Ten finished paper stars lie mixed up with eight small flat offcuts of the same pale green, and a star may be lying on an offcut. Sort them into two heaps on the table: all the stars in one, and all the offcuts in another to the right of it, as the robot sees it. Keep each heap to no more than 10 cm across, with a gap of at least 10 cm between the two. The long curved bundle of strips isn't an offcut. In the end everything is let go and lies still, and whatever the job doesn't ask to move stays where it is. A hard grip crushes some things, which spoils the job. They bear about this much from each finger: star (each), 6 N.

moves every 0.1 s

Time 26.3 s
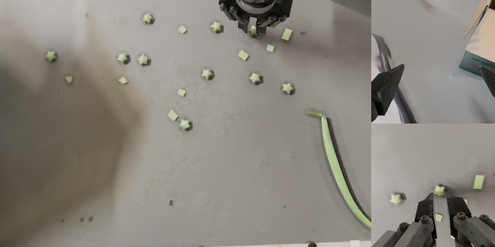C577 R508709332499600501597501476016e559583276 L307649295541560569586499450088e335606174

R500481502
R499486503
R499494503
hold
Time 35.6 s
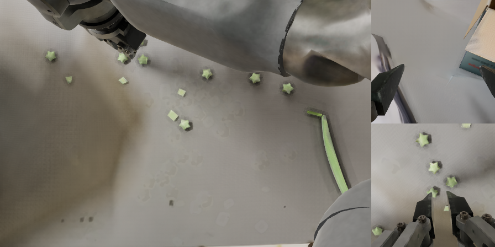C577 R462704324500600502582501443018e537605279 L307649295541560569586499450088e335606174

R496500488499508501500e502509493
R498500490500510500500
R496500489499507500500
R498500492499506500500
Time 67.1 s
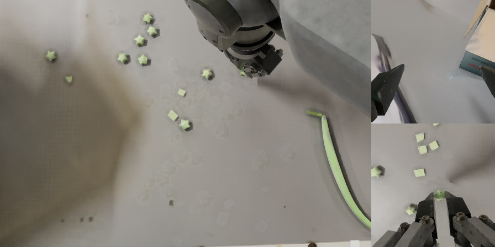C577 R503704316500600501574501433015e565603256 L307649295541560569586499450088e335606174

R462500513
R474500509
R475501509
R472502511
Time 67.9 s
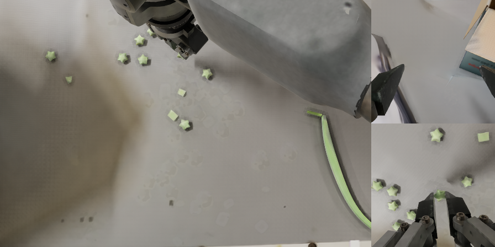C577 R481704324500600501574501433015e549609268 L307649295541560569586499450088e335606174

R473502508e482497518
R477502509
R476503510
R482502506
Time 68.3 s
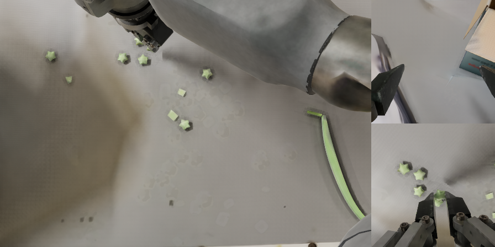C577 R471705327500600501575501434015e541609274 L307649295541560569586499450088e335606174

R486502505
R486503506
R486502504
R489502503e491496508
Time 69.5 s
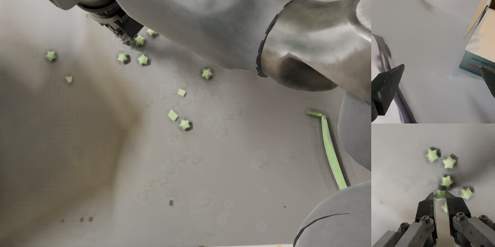C577 R462708330500600502574501433015e533610278 L307649295541560569586499450088e335606174

R498507498500499501504
R498506498
R499504498
R500502499
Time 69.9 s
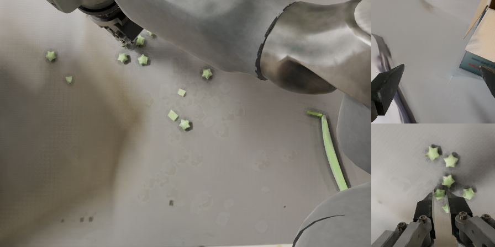C577 R462709330499600502575502433018e532610278 L307649295541560569586499450088e335606174

R500502499
R500502499
R500502499
hold
hold
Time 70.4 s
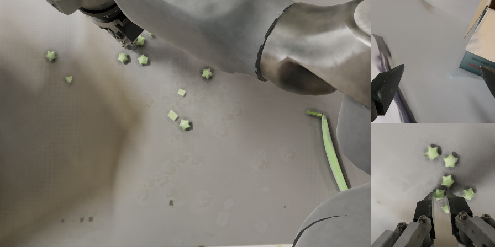C577 R462710330499600502575502434018e533611278 L307649295541560569586499450088e335606174

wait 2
R500494499
R501488499
R511485490500496500500
R520483483500492500500
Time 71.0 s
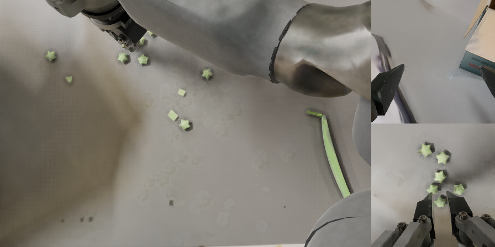C577 R464706327499600501578502437018e536609277 L307649295541560569586499450088e335606174

R516490487500494499500
R515495487500495500500
R519496481500492500500
R523498480500493500500
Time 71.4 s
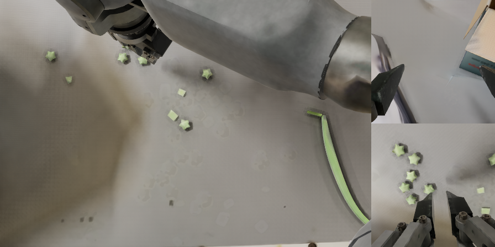C577 R472704321499600501583501445018e545606273 L307649295541560569586499450088e335606174

R518499481500494500500
R510499489500496500500e512490498
R508500491500497500500e510490499
R510499492500496500500
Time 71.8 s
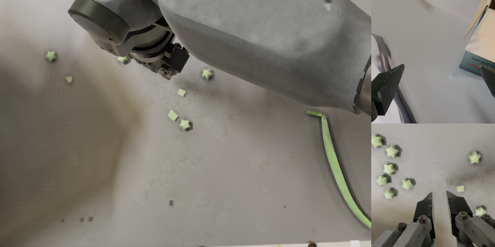C577 R476704315499600501587501450018e551604271 L307649295541560569586499450088e335606174

R509500494
R507500495500498500500
R506500495501498500500
R506501495500498499500
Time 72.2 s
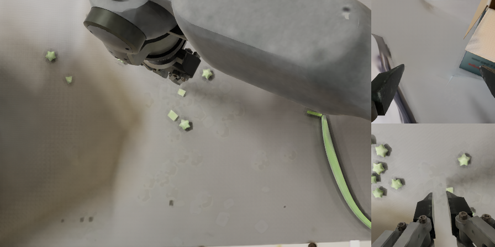C577 R479704314499600501588501453018e554602269 L307649295541560569586499450088e335606174

R505502494
R505501495500498500500
R505501495e506493500
R504502496e504493501
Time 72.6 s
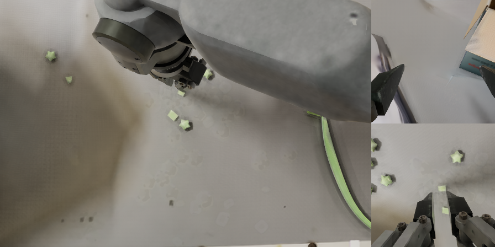C577 R481705311499600501589501455018e556602269 L307649295541560569586499450088e335606174

R505501498
R503500500
hold
hold
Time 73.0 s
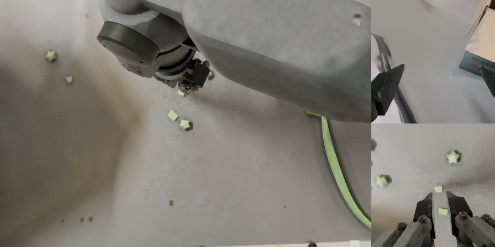C577 R482706311499600501589501455018e556601269 L307649295541560569586499450088e335606174

hold
R499503499
R499507498
R499510497
R499510498
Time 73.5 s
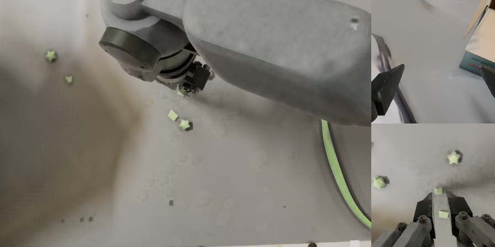C577 R482708310499600501589501455018e556602268 L307649295541560569586499450088e335606174

R499508499
R499506499
R499505499
R499505499
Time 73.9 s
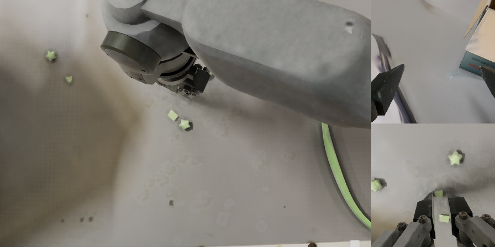C577 R482710310499600501589501455018e555602268 L307649295541560569586499450088e335606174

R499503499500499500490
R499502499500499500490
R499502498500500500494
hold
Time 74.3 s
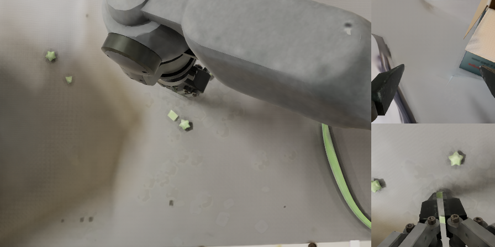C577 R482711311499600502589501455009e555603268 L307649295541560569586499450088e335606174

hold
hold
R499496499
R499492499
R500485500
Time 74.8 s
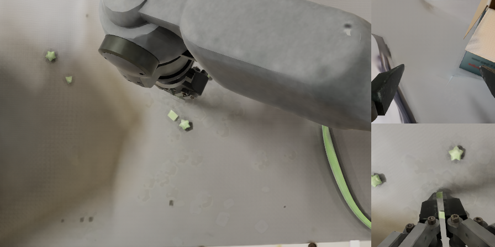C577 R481709309499600501590501456009e555602268 L307649295541560569586499450088e335606174

R501479502
R501485504
R501494503
R502498502
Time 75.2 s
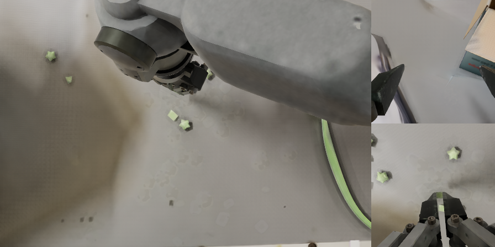C577 R481705310499600501590501456009e556601268 L307649295541560569586499450088e335606174

R501498501
R501498501
R501498501
R501499501
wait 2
R509497505
R518494508500502500500
R528494513500503500500
R532496515500503500500
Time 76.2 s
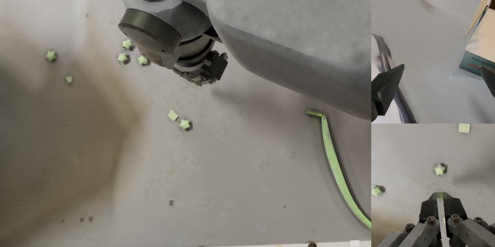C577 R487703312499600501589501454009e560598267 L307649295541560569586499450088e335606174

R528497514500503500500
R527499513500503500500
R529502514501503500500
R530504514501504500500e508501489
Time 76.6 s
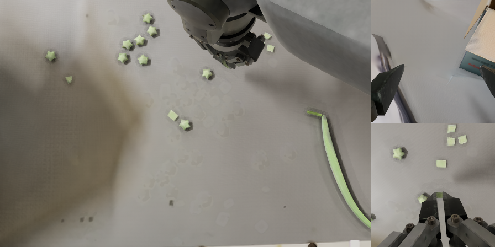C577 R500703319499600501586501450009e564595264 L307649295541560569586499450088e335606174

R525505511e505504490
R514505504
R511507503499501500500
R511507504499501500500
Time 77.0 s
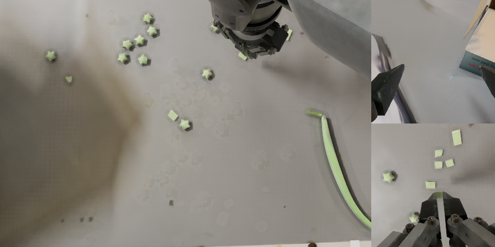C577 R507704322499600501585501448009e566596261 L307649295541560569586499450088e335606174

R509506503
R505506502500501500500
R506507502
R505507501
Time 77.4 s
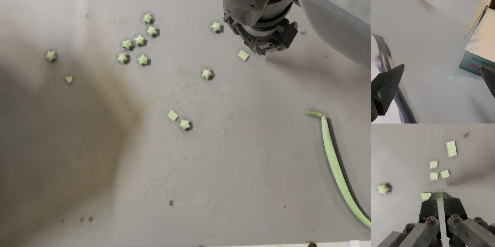C577 R509706324500600501585501447009e566596261 L307649295541560569586499450088e335606174

R504507500e499507496
R503507500e499508495
R502507499
R500505499
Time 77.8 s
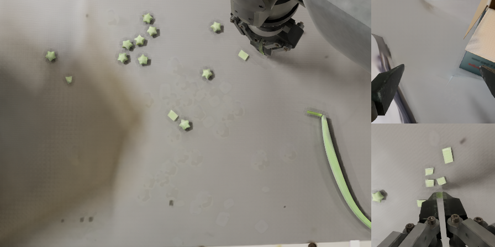C577 R512708324500600501584501446009e566598260 L307649295541560569586499450088e335606174

R500505499500500500507
R500507500500500501507
R500506499500500501506
R499504499
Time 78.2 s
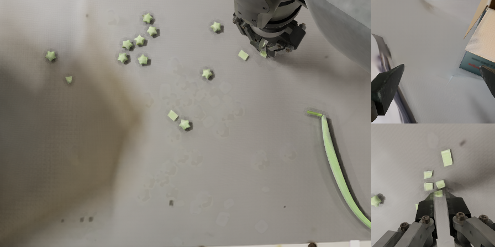C577 R512709324499600502584501446015e566598260 L307649295541560569586499450088e335606174

R498502499
R498502499
R498502499
R498502499
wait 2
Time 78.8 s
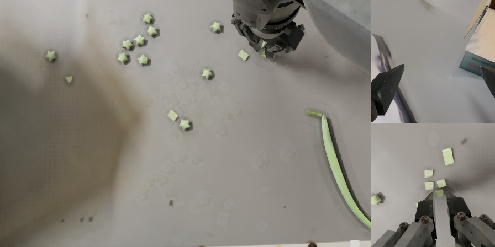C577 R512710324499600502584501446016e565598260 L307649295541560569586499450088e335606174

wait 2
R500496500
R500492500
R491487506500502500509
R484483514500504499509
R477487518500504500507
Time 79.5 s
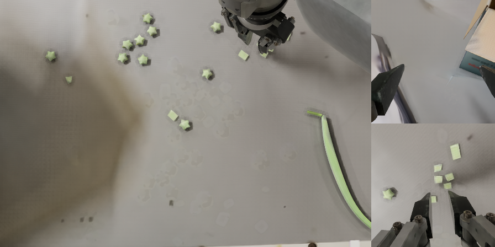C577 R507705326500600501582501443023e563598262 L307649295541560569586499450088e335606174

R477492518501504501500
R489496511
R491497509e491507505
R490499509500502499500e489508506
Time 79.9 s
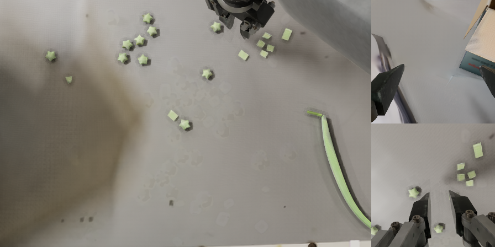C577 R502704331500600502580501441025e559600266 L307649295541560569586499450088e335606174

R489500506
R492501504499502500500
R494500505
R494500505
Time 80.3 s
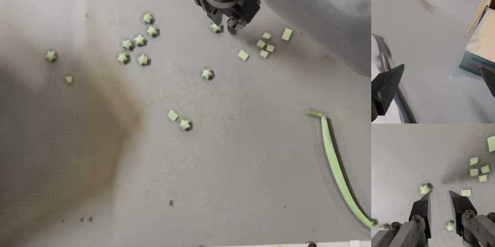C577 R498705332500600501579501439025e556602268 L307649295541560569586499450088e335606174

R495499505
R496499505501502500500
R495500505
R497500503
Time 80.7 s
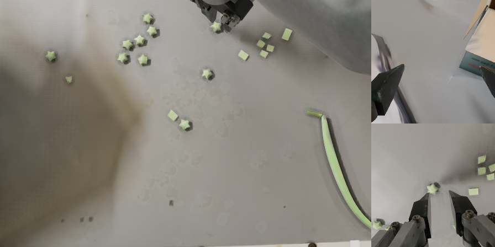C577 R496705334500600501578501438025e554603269 L307649295541560569586499450088e335606174

R497500503
R497501504
R497501504
R499500502
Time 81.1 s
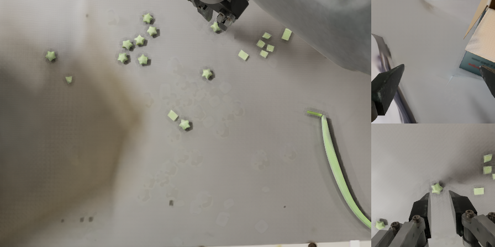C577 R495706335499600501578501438025e553603270 L307649295541560569586499450088e335606174

hold
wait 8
R500504500
R500508501
R500511499
